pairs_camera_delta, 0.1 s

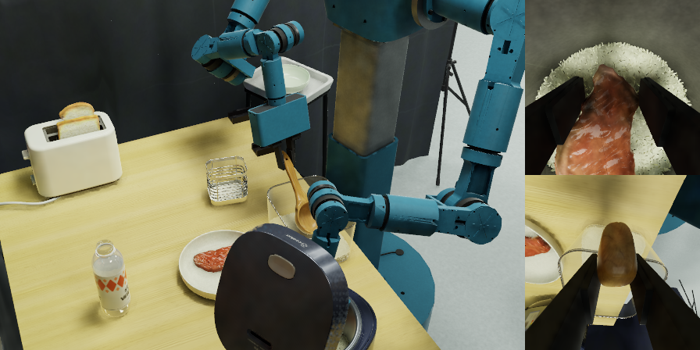R 58 -31 1646, 15 89 43, 83 -35 43, 23. L 60 338 1280, -20 89 40, -77 -40 50, 45. Base. Head -3 53. Camera 1170, 0 -78 -62

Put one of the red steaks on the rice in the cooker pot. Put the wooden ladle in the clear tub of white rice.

R: position x=+0 y=+9 z=+8 rotation rx=+0.1 ry=+0.0 rz=-0.1 grip=-23 | L: position x=+0 y=+10 z=+8 rotation rx=+0.1 ry=+0.1 rz=-0.1 grip=-38 | base forward=+0 left=+0 turn_left=+0.0 | head pan=+0.1 tilt=-0.1
